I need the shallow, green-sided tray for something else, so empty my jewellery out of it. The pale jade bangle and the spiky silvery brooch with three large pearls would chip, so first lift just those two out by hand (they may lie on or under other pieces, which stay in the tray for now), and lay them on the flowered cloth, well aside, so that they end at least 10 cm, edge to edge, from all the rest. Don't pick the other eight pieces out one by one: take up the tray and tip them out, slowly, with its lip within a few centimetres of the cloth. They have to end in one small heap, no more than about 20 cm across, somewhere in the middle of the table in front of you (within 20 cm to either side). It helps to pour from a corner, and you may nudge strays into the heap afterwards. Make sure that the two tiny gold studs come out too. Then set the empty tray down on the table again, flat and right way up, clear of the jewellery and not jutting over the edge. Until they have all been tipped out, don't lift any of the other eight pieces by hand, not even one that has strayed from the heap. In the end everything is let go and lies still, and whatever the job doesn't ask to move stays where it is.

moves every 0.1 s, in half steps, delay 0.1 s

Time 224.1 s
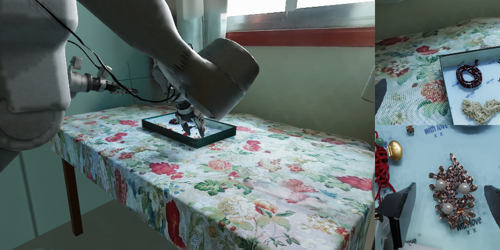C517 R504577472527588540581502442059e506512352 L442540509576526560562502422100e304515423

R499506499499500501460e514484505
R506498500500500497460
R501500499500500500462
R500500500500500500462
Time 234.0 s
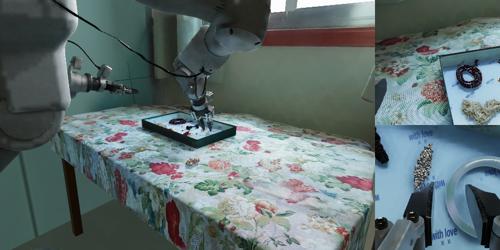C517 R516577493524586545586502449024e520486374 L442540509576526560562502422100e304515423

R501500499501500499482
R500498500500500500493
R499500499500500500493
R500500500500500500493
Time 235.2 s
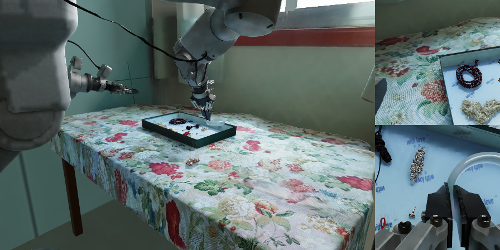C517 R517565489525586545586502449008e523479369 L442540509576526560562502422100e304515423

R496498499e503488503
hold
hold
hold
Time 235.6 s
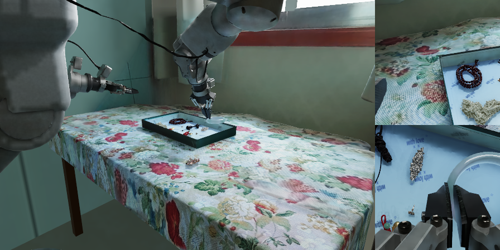C517 R516563488525586545586502449008e524477367 L442540509576526560562502422100e304515423

R500502489
R501502476500504500493
R506502450500510500493
R504504432500512500493
R504506426499510501493
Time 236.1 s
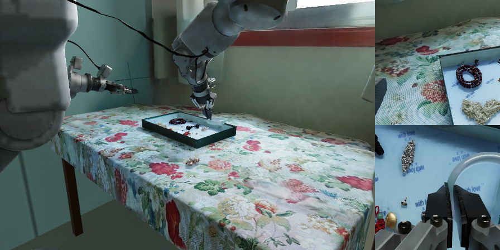C517 R518563480527585544583502444008e525477362 L442540509576526560562502422100e304515423

R501506426499510501493
R504504424499512499493
R502506422497512500493
R499506425499512501493
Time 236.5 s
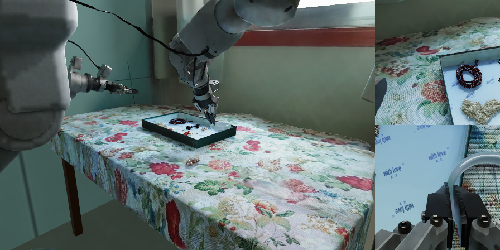C517 R519563467530586542579502438008e525476351 L442540509576526560562502422100e304515423

R504504424500512500493
R502506422500510500493
R502506422499512501493
R502504422499512501493e484502438
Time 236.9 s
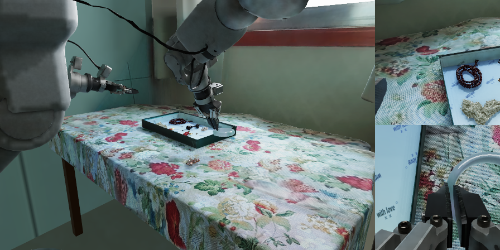C517 R521564452534586539573503432008e523474339 L442540509576526560562502422100e304515423

R502504425497512500493e483500437
R502504425500512500493
R504502426500512500493
R504504424499512501493
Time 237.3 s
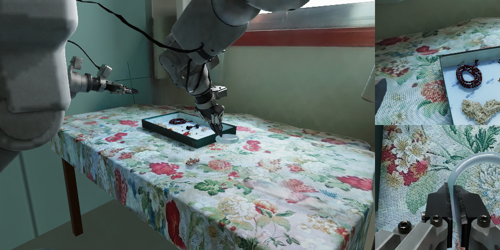C517 R522564438537586536567502425008e520473327 L442540509576526560562502422100e304515423

R502504425499512501493
R502506422500512500493
R501506424500512500494
R501510424499510501493
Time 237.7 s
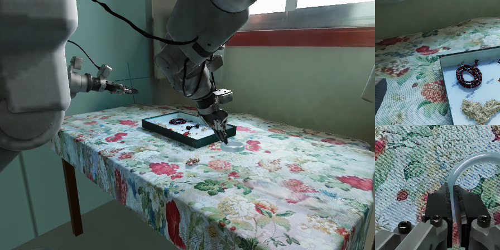C517 R524565421540586532559502419008e515468314 L442540509576526560562502422100e304515423

R502512425499510501493
R504514426499510501494
R501524435
R501532443
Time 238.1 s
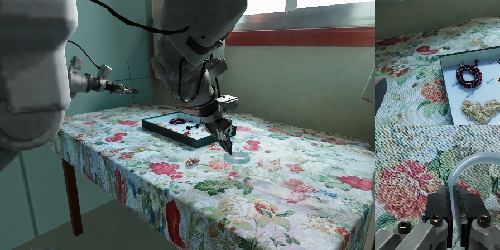C517 R525567409542586530554503416008e510463306 L442540509576526560562502422100e304515423

R500534450
R505528457
R504518473
R502518480
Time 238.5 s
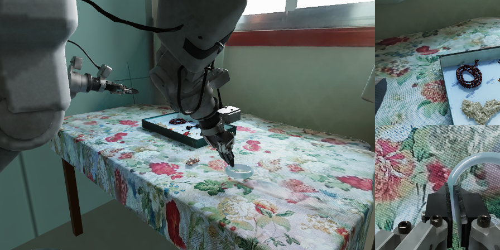C517 R525572401541586530554503416008e507460301 L442540509576526560562502422100e304515423

R502520486
R502522483
R502518486
R501512490
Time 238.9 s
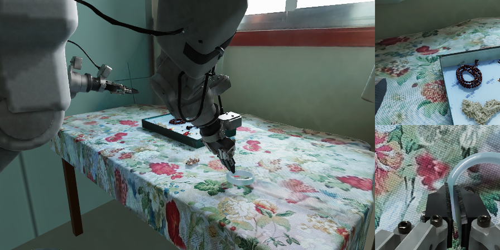C517 R525575398541586530554503416008e507460301 L442540509576526560562502422100e304515423

R503514494
R501516496
R500518494
R500514494
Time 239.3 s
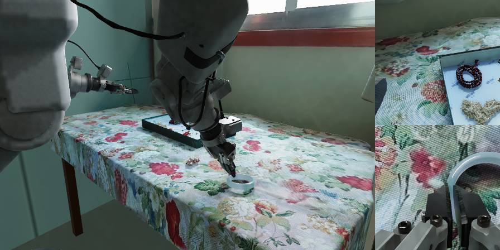C517 R525577398541586529554503416008e507461301 L442540509576526560562502422100e304515423

R500508497499500499516
R501504499499500499516
R500504497500500500514
R501504496500500500505
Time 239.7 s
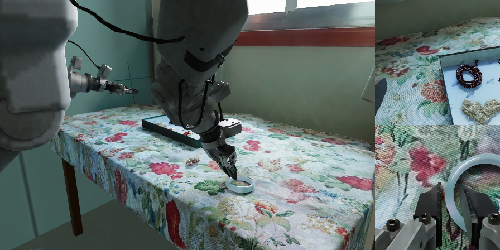C517 R525578398542586529554503416020e507462302 L442540509576526560562502422100e304515423

R501504496
R501502496
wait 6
R500480506
R500462508
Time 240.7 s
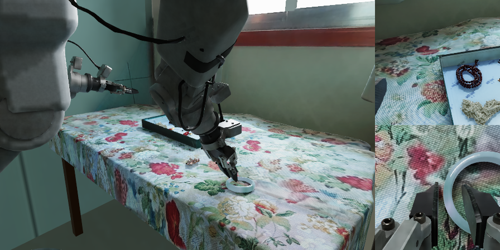C517 R525578397542586529554502416022e507461301 L442540509576526560562502422100e304515423

R501438537504496496510
R500428558508494491510
R499444576508494491507
R496468582507494493500
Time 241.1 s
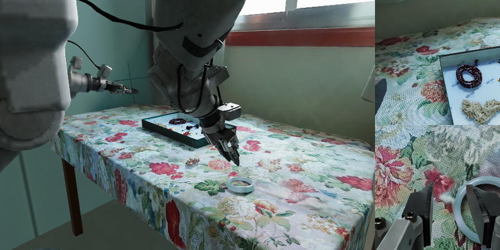C517 R526568403544584531555502417031e507461301 L442540509576526560562502422100e304515423

R496486554504496496500
R503492549504498496500
R504494562506496494500
R502492579507494493500
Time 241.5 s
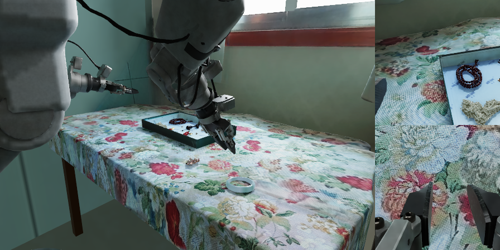C517 R525566415546581535558502418032e512466309 L442540509576526560562502422100e304515423

R505492576505496491500
R504490581507496493500e520546555
R502490579506496494500e514546552
R502496574506496494500
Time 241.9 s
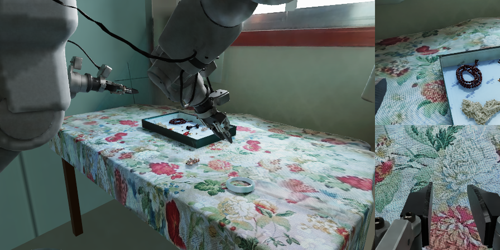C517 R526564430549577540561503420032e517474320 L442540509576526560562502422100e304515423

R502496576506496494500
R503496575504496493500
R503492578504496493500
R505492576506496494500
